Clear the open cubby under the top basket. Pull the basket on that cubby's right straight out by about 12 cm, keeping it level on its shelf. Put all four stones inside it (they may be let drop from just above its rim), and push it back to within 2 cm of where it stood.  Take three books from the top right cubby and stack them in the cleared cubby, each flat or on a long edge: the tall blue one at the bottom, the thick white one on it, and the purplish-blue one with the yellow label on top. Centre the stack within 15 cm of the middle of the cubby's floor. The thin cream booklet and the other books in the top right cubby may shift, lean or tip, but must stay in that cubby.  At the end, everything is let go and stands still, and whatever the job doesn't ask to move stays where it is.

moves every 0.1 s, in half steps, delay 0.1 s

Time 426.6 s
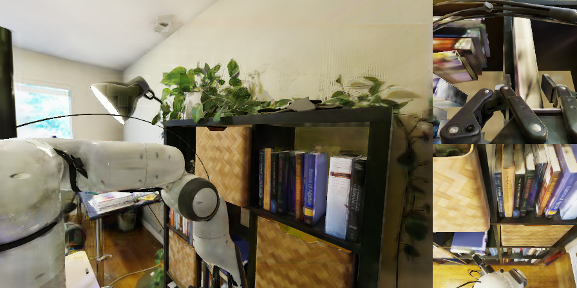C504 R503665444505499600501400499048e480547370

R455474438
R473426434481512505516
R496380434469520512517
R523330446455528521517
R539302453446532525507
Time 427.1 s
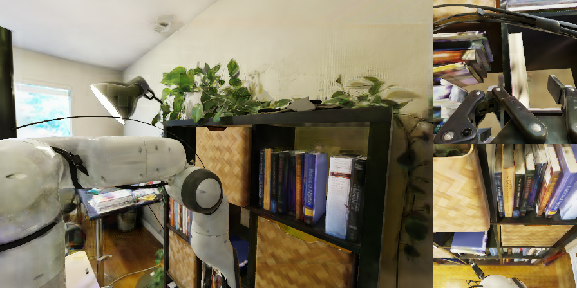C504 R496661434509504599508400504065e482537369

R541288452444534532500
R536282443448536537500
R539286427461536541500
R542294415475538543500
R549312401494540546500
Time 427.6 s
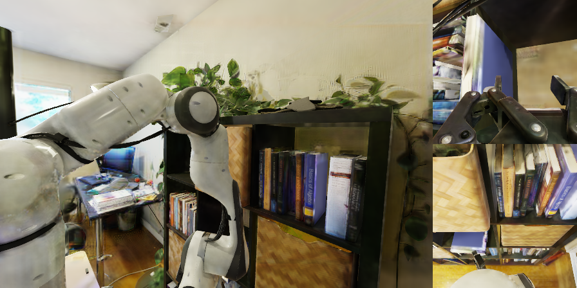C504 R505630428521533592532409526068e478490365

R561326391508542545500
R570344382524540545500
R573358380534538545500
R575366383542538543500
R573370390547536542500
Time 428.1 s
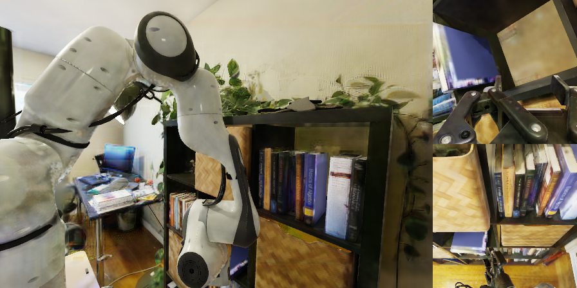C504 R517602411531532589561421507068e468465350

R572372395549536542500
R573372400551534541500
R575368401550534540500
R573368400550534540500
R573366400550534540500
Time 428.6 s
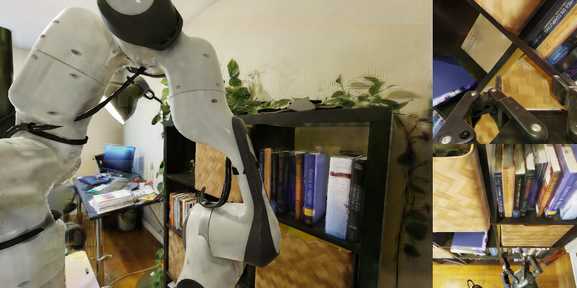C504 R531583392544514589577444471068e465459337

R573366400551534541500
R583364402547536542500
R594360403542536543500
R615362420531536545500
R634366433516536546500
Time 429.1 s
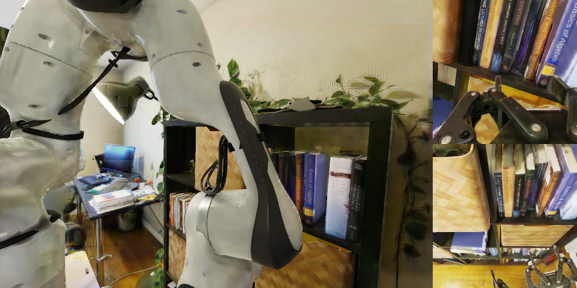C504 R546564375558504581580478444068e457453329

R644376459502530544500
R647384479491526540500
R631404497488520536500
R616422507485516533500
R593444507487512526500
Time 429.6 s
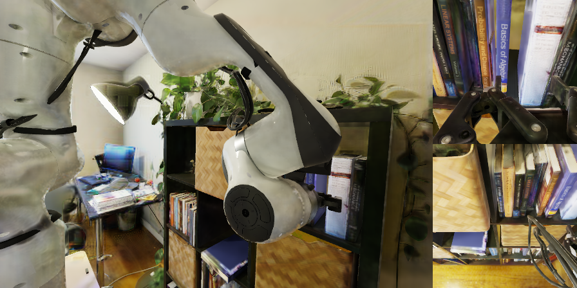C504 R570546367567521571574496432068e445447328

R577456503489512522500
R557470500493510516500
R544480500496508511500
R531488501498508507500
R523492500499506506500
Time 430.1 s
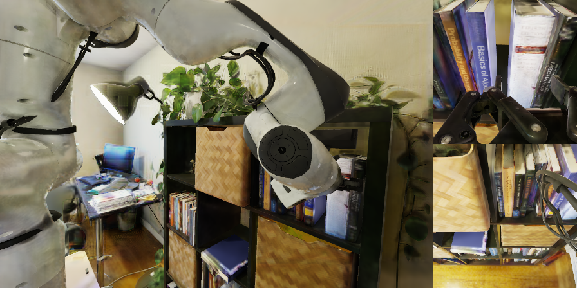C504 R580540368566533568572499430068e445447330

R517490502501506504500
R515488503500506503500
R513486503500506503500
R513486503501506502500
R511486504
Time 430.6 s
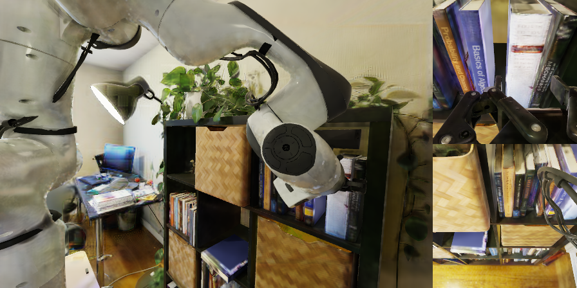C504 R582540368566534567571499430068e446448330

R507490502
R504494499
R502496496
R500498497
R499498496
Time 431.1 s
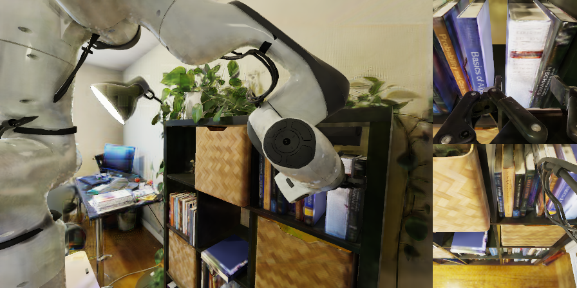C504 R583539368567535566570500429068e446448331

hold
hold
hold
hold
hold
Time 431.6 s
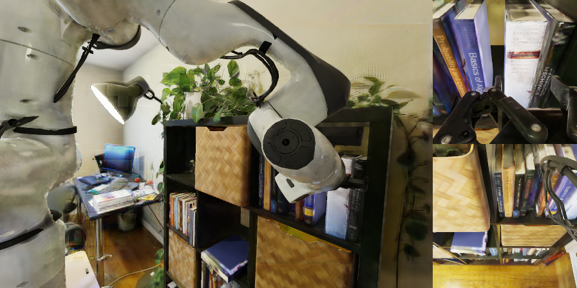C504 R583539368567534565569501428068e446448331

R501502504
R506506508
R512508511
R517510512
R523512512
R527512514
R530514515
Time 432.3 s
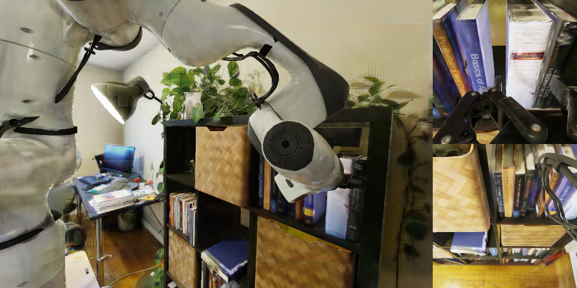C504 R584539370567534566570502428068e447448332

R530514515
R531514516
R531514516
R532514518
R532516518
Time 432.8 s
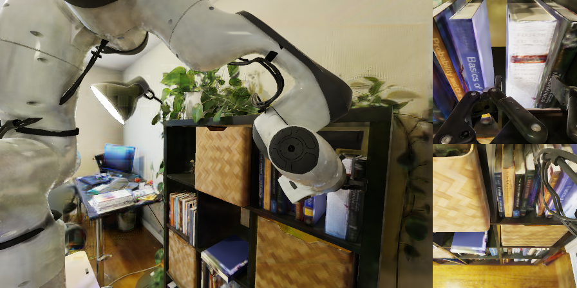C504 R587541372567534566570502428068e450450333

R532516518
R529516517
R527514517
R526512520
R528512521
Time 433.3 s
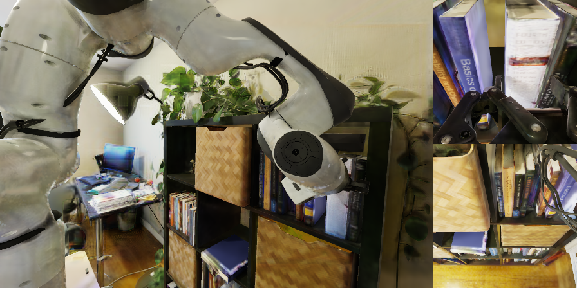C504 R590542374567534566569501428068e453451334

R526512523
R523512520
R518510516
R516508513
R514508512
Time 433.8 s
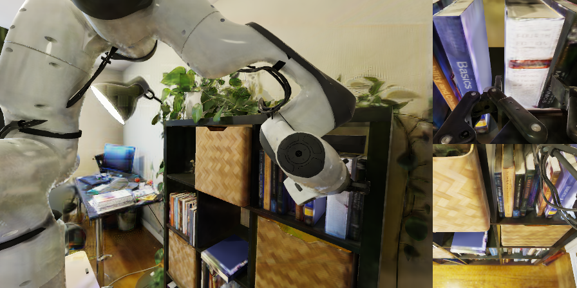C504 R592543376567534566569501428068e455452335

R514506512
R514506512
R513506510
R508504507
R506504501
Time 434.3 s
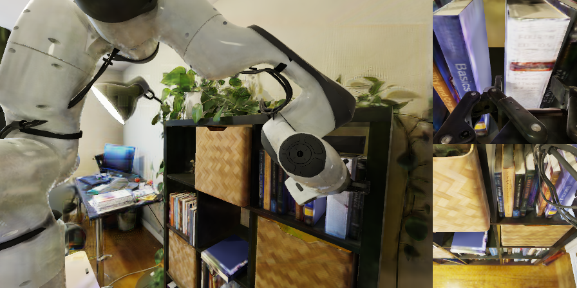C504 R593544377567534566570500428068e456453336

hold
R501498494
R499496496
R499496496
R497496497
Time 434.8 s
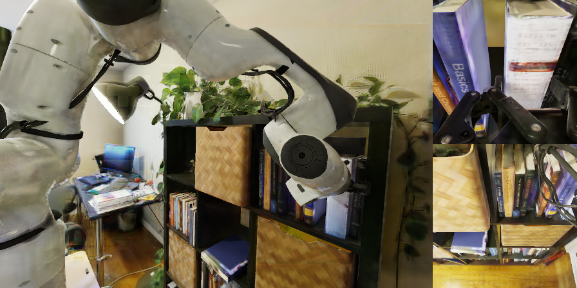C504 R594544377567534566570500428068e457453336

R497498497
R496498498
R496498498
R496498498
R496498498
R496498498
R496498498
R496498498
R494498499
R496498501
R494498502
R494498502500498500460
R494498502500498500460
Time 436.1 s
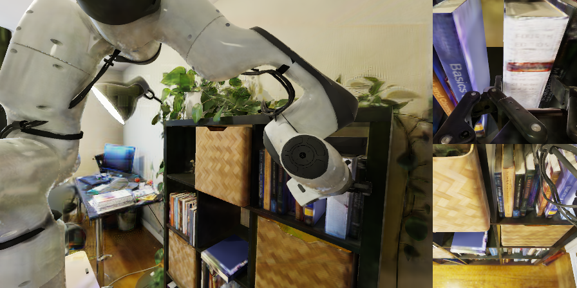C504 R594544377568534565569500428067e457453336

R494498502500498500460
R497500503500498500460
R500500503500500500460
R500500503500500500460
R500500503500500500460
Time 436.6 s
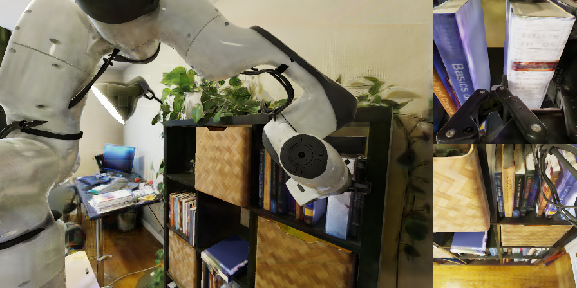C504 R593544377568534565570500428053e456453335

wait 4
R484494490
R470488478
R452488469
R438488458
R433488451
R435488452
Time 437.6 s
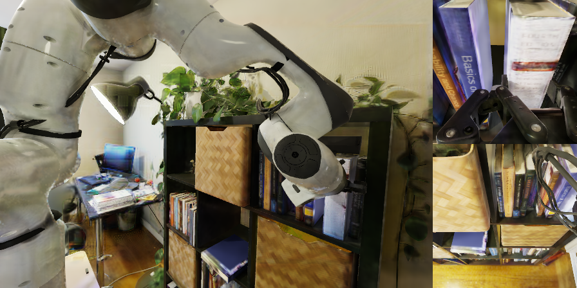C504 R589544375567534566570499429053e454451335

R442488454
R456488464
R464488468
R469488471
R470488473
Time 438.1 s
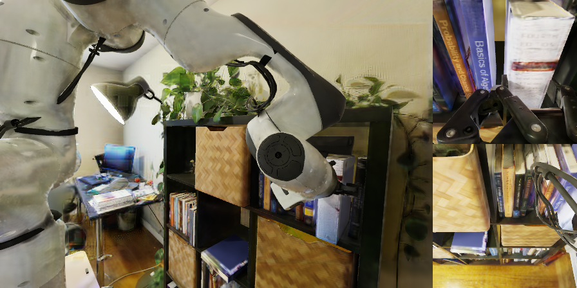C504 R582544371567535565570500428053e448448332

R472488471
R472488471
R472490471
R474490474
R480490478
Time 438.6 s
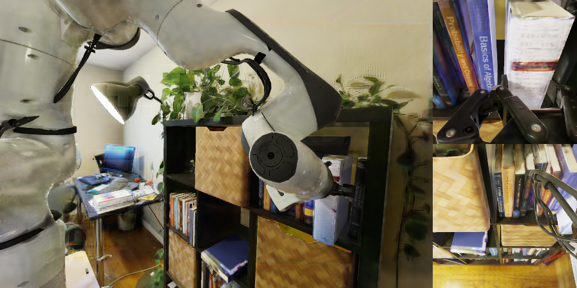C504 R579544369567535565570500428053e446447331

R484490480
R488490482
R491490482
R491490482
R491490482
R491490482
R491490482
R497500493502500499517
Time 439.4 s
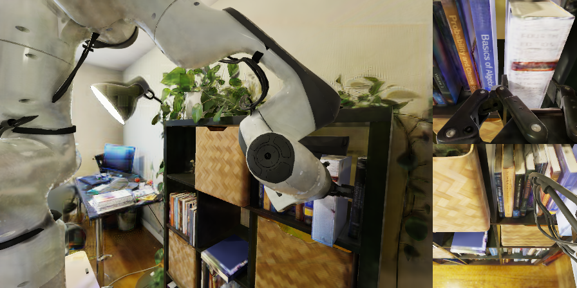C504 R578544369567535565570500428053e445447331

R503512503502500499517
R501490502495500507517
R500470497488500514512
R498434491476500524500
R500402487469504532500
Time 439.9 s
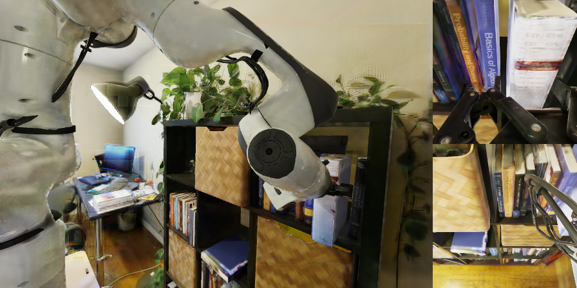C504 R576544369565539566571500430070e443446331

R517390502466506535500
R534394516468508534500
R552434533474510526500
R567474541481510521500
R569502544486510514500
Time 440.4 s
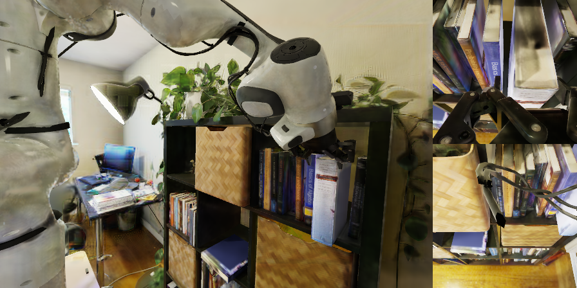C504 R577526372554563556572500431070e436444330

R574514543489508512500
R568516540492506509500
R562514535495506507500
R550510527497506505500
R542508520498506504500
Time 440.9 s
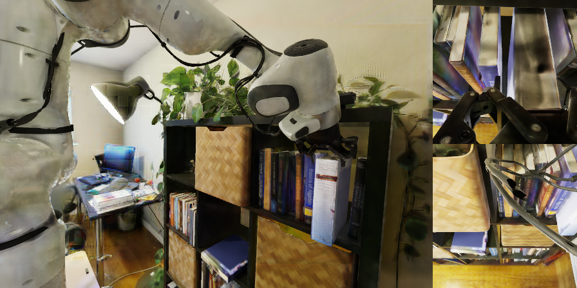C504 R584527378550570551571500430070e442446333

R536504512
R530502509
R529504507
R528504509
R528504509
R528504509
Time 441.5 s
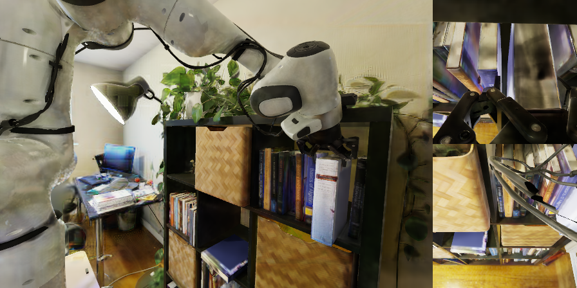C504 R586527379550570550571500429070e444447334

R525504508
R519506505
R514506502
R510504500
R504502499
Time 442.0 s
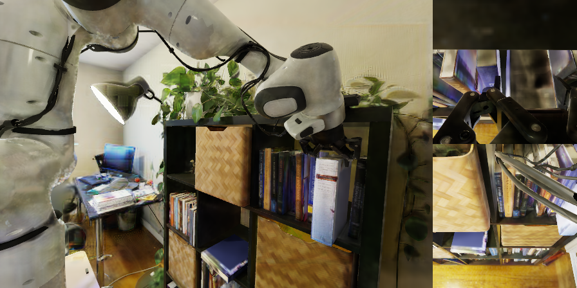C504 R588528380550571550570501428070e446448335

hold
hold
hold
R499498498499500498460
R499498498499500498460
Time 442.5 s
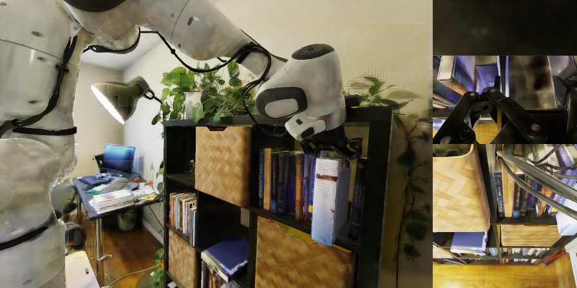C504 R589528381550571550570501428069e446448336

R497500497499500498460
R497500497500500500460
R496500498500498500460
R496500498500498500460
R496500498500498500460
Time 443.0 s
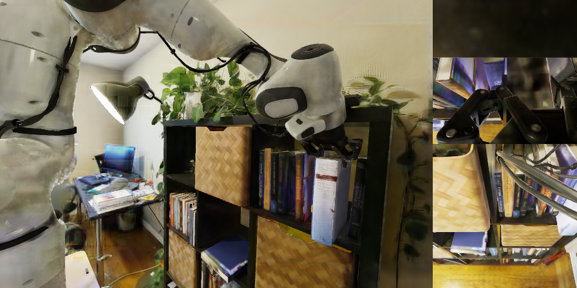C504 R589528380551571549569500428053e446448336

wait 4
R489472493
R483444485
R483446485
R483446485
R487446490
R489444493
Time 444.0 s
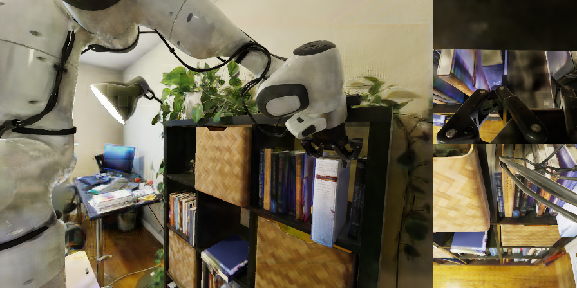C504 R588528379549572549570500429053e446448335

R491444495
R491444495505502496490
R493444498505502496490
R497446503506502495490
R503450507506502495490
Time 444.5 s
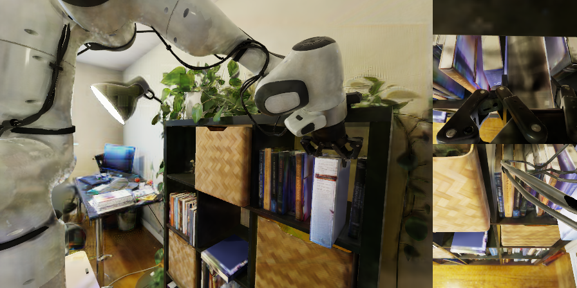C504 R587526378549573548570500429053e444447334

R505464509505502496490
R505482506
R507496505
R507506505
R507508505
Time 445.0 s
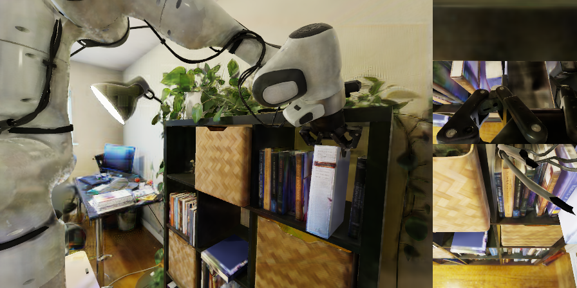C504 R586520378550571549570500428053e441446333

R507508505
R487508487
R468508467500498500490
R433506433500496500490
R404498403500494497490
R372490377500490497490
R350484364502486496490
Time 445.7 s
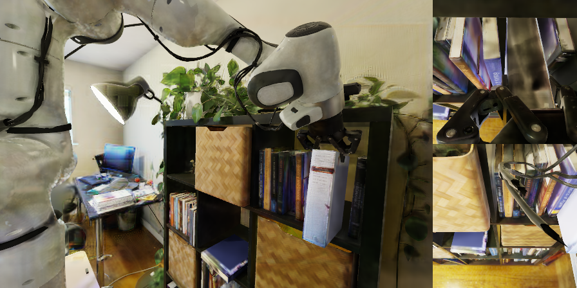C504 R580523371549572549570501429053e436444330

R327502393505472496490
R311522431505460496490
R317552499505444496490
R328572554505434496490
R345582589505430496490
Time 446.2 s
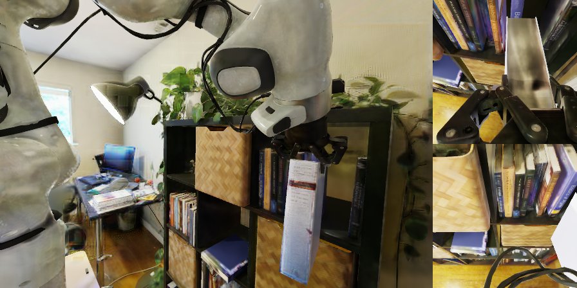C504 R553528355538573557583500444053e418441321

R362584606507428497490
R371584611509430492490
R376586610512430490490
R383590610514432486490
R386594610515434483490
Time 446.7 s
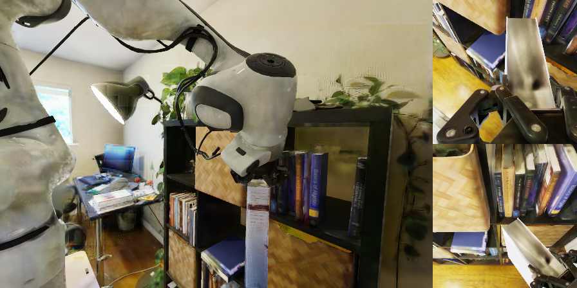C504 R527547375510573568599499486053e417441321

R391596611515436480490
R394598614518438478490
R395600618518442475490
R396602620520442474490
R398604618520444471490
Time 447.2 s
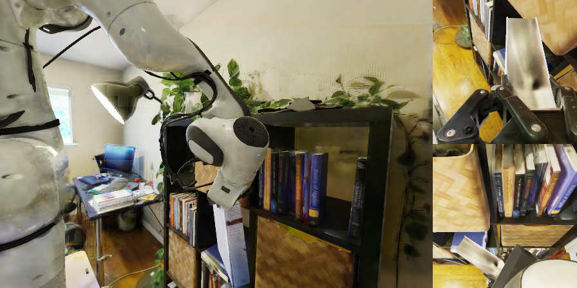C504 R507567397491568573596486526053e428442328

R401608616519444469490
R414610610524448463490
R429610606527452457490
R458604591534462452490
R479598579538470449490
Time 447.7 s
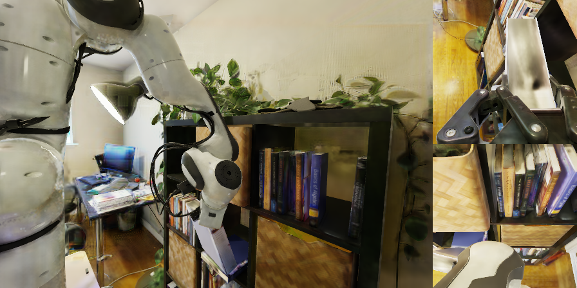C504 R488587419479563575577463552053e442448344

R499588562544478446490
R510580551549482443490
R517578540552486443490
R519578533553488442490
R521582526557492444490
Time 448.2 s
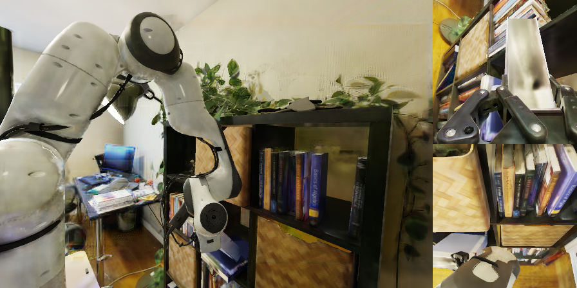C504 R486605431486549586552430549053e457462360

R524588517557494444490
R523596512560496444490
R520606509560498444490
R515626506560498444490
R509642505561498445490
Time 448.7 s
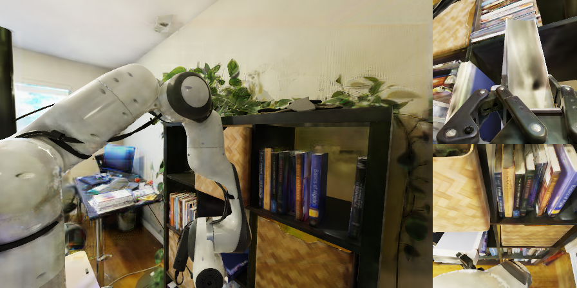C504 R491623436493525597524406526053e475489368

R500638503552500456490
R492628499542500466490
R485598497531500478490
R481570495526500484490
R481552492517500492490
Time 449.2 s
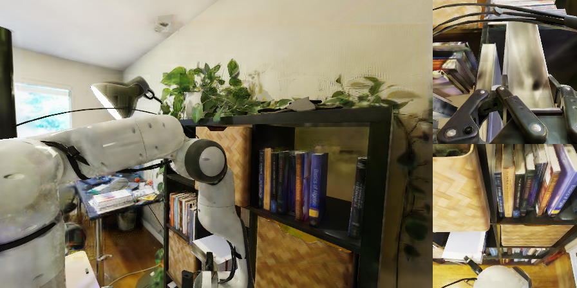C504 R494648438495506600504400506053e484524369

R477546488511500494490
R472538481506500498490
R467534475
R465530472
R463528470
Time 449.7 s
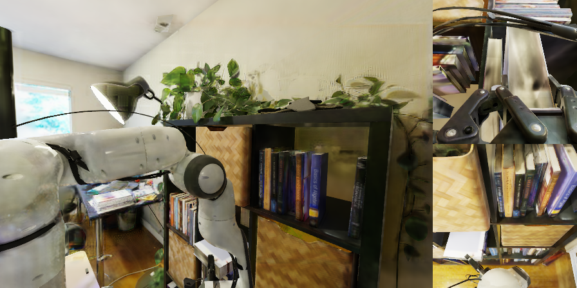C504 R496652441494501600499400501053e484533369

R462526469
R462524469
R462524469
R462524469
R462524469
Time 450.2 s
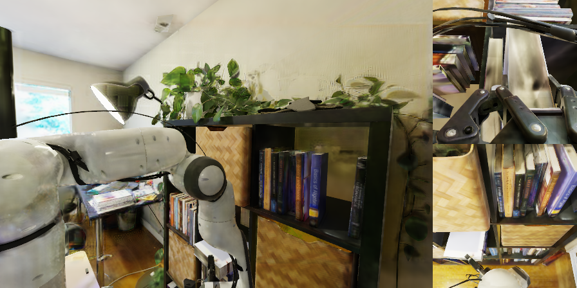C504 R496653441495500600498400500053e484534368

R465520469
R470516473498498507490
R472514479498498507490
R476510483497496505490
R480510488497498505490
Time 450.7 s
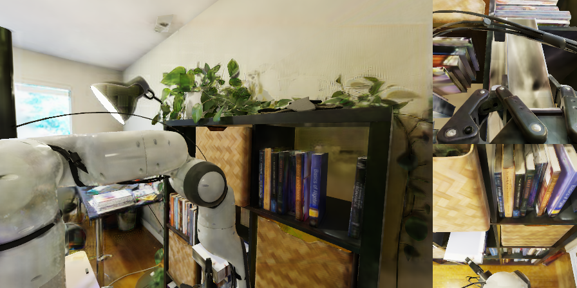C504 R494655438496498600498400498053e485536366

R480510491497498505490
R482510491495498504490
R484510493495498504490
R494510502495498504490
R502510512495498504490
R511510520495498504490
R520510528495498504490
R529510536495498504490
R536510545
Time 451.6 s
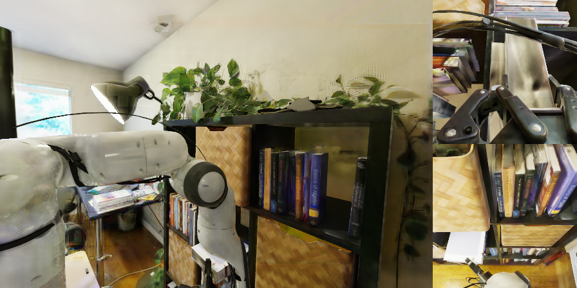C504 R494654438496498600499400498053e485537366

R545510553
R554510557
R556510557
R558510559
R559510558
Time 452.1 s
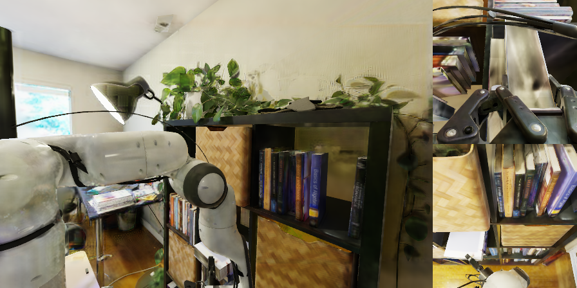C504 R497654442495498600501400498053e485537366

R559510558
R560510559
R560510559
R555510556496504498490
R556510557496504498490
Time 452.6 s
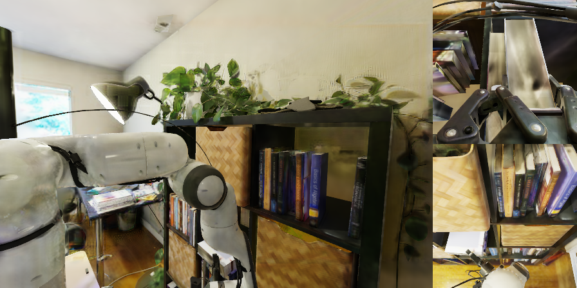C504 R501654446494498600502400499053e484538366

R556510557496506498490
R556510557496506498490
R553510553496506498490
R553510553497506497490
R553510553496506495490
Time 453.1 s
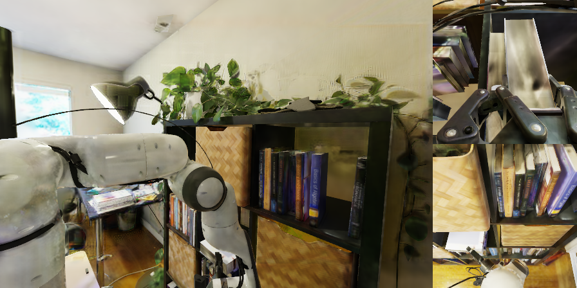C504 R504654449493498600502400499053e484539367

R554512554496506495490
R555512556495506497490
R553512553495506497490
R547512549496508495490
R545512546495508497490
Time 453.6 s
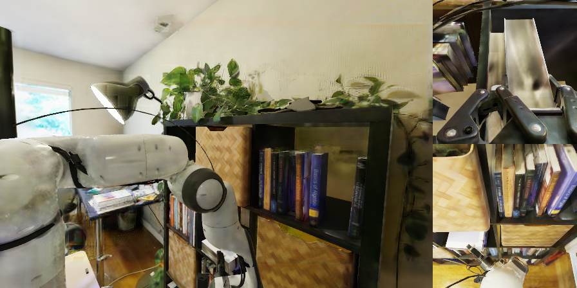C504 R506654450493498600502400498053e484540367

R542512543495508497490
R541512541495508497490
R541512541495508497490
R541512541495508497490
R541512541495508497490
R541512541495508497490
R517506517495508497522
R493502495495508497522
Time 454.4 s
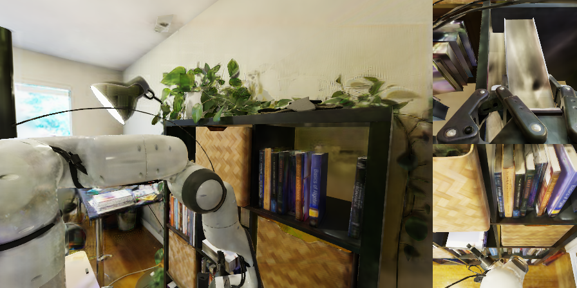C504 R506654451493498600502400498053e484540367

R481498482495508497522
R471496470496508495516
R462488453493508495506
R456482443493508495500
R470444437483508511465
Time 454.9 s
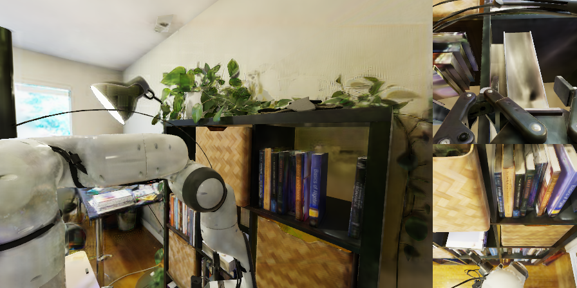C504 R500654446494497600504400498075e485537366

R486408434472508525465
R508374440462510539466
R522352444455508549475
R526342446450510553485
R523340443450510556495
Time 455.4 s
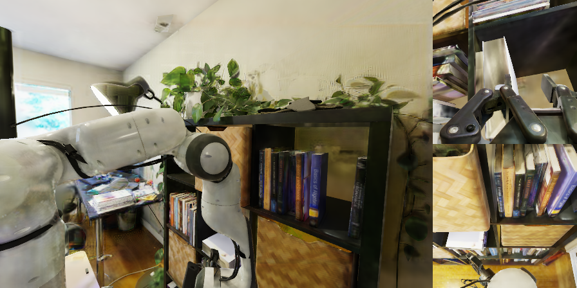C504 R499639436499508600526404508043e486515363

R524340434451514557500
R526342427454518558500
R534342421458526557500
R539340417463532556500
R545340412469540554500
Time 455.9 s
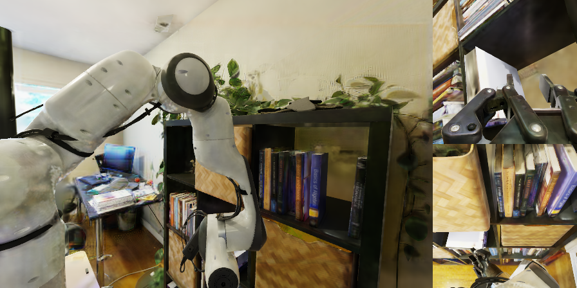C504 R504612427499530595561425524040e475477356

R550340409472546551500
R554342408476554547500
R557342405480558545500
R557342405484560544500
R557340405485560543500
